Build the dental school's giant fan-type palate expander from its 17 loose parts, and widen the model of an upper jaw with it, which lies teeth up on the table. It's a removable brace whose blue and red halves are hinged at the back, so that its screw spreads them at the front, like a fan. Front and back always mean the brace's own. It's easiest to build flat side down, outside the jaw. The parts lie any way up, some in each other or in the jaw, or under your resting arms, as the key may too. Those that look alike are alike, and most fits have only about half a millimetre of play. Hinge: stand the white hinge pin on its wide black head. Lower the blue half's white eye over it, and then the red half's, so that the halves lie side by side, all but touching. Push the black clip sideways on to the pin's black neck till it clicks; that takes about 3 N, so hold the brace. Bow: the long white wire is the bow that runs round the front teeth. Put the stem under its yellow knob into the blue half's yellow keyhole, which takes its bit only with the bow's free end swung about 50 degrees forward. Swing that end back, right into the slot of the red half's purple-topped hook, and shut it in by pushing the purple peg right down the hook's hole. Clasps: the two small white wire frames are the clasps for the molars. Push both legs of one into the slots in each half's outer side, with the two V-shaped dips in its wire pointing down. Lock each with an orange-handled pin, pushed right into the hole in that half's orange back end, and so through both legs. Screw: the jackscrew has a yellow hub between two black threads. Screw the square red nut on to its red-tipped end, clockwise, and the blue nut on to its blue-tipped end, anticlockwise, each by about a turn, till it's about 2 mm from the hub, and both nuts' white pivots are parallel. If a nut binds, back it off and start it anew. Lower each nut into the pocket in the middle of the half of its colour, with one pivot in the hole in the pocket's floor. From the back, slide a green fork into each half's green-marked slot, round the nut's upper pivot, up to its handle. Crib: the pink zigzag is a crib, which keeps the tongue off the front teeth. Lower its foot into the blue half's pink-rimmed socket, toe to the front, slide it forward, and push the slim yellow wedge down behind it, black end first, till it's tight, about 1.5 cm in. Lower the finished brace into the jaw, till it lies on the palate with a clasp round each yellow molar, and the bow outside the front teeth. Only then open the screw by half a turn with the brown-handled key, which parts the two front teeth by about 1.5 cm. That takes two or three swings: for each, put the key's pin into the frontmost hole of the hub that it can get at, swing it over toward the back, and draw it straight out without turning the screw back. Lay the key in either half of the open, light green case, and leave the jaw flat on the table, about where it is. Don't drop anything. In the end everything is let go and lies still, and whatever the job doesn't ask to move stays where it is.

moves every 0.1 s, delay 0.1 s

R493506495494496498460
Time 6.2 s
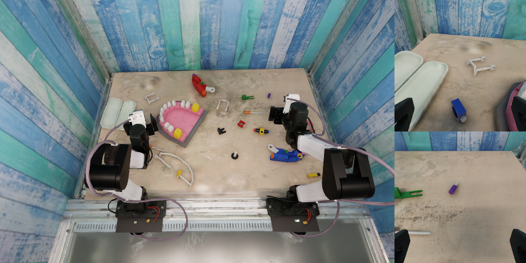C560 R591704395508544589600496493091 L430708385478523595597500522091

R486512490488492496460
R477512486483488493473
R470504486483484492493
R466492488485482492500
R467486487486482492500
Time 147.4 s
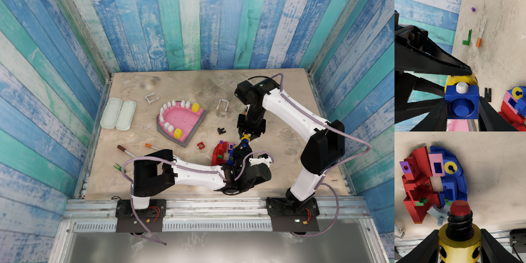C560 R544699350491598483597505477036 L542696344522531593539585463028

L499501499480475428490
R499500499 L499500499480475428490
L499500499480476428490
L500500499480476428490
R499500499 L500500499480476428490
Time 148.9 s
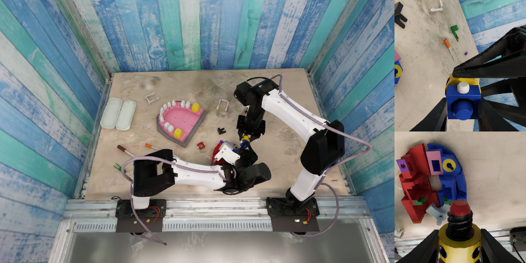C560 R543700349491598482597504476036 L542697344522532592536409523028

R498498500 L499497499
R499498500 L499497499
R499498500 L500497499
R499498500 L500497499
R500498500 L500497499
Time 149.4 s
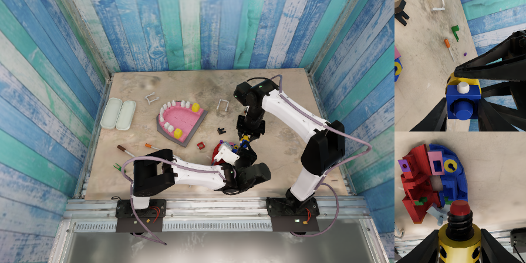C560 R543700350491598483597505476036 L542697345521532592533409524028

L501497499
L501498499
hold
hold
hold
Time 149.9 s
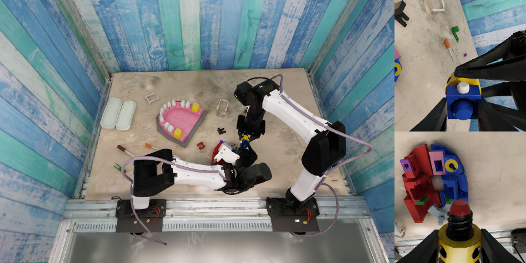C560 R543699349490598484597506476036 L541696344521532592533409524028

L501499500500500500521
L501499500500501500521
R502500502 L501499500500501500515
R505502508503501497490
R505502508503501497490
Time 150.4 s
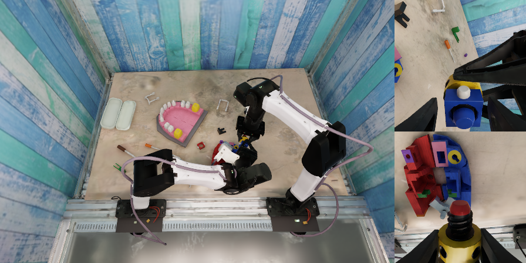C560 R542699347488597481597507476036 L541696344521532592534409524047

R505502508502501497490
R505503508502501497490
R504503509502500497490
R504504511502500498490
R503504513
R503505513
R503506514
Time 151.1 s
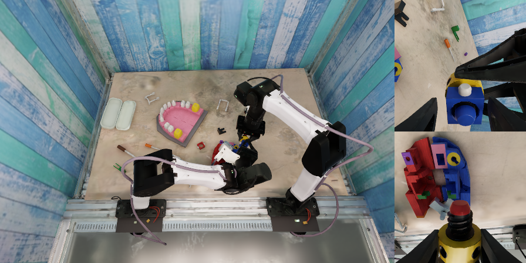C560 R542698349488598482597507476036 L542696344522532592534409524047

R504509515
R503510515
R503510514500498498490
R502510513500498498490
R502509511500498498490 L499500500503502509500
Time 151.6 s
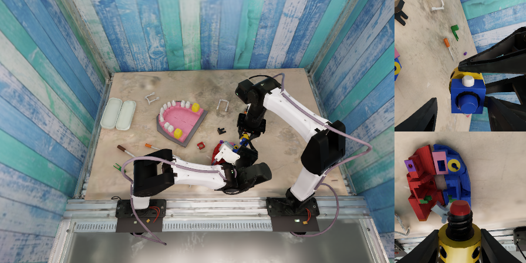C560 R543698351488598483596507474036 L542696344522532592534409524047

R502509510500498498490 L499500500505505518500
R502509509500497498490 L499500500509511535500
R502509509500497498490 L499500500513516549500
R502509509500498498490 L499500500516519558500
R501508508 L499500500517521564500
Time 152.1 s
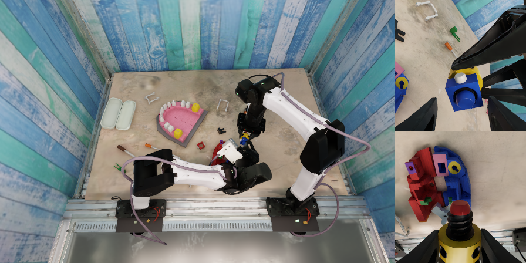C560 R543700352489598482597506475036 L542696344522532592574433506047

R500504505 L498500500517521565500
R499501504 L498500500518522567500
R498499504 L498500500518522567500
R498500503 L498500500518522568500
R498500503 L499500500518522567500
